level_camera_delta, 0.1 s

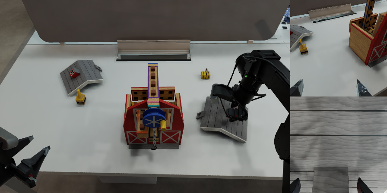R 296 641 451, -10 100 0, 34 3 94, 62. L -292 485 252, 47 31 83, 87 0 -49, 60. Camera 701, -3 77 64, 100 3 0

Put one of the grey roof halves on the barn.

R499501503502500500499 L500500500500500500501
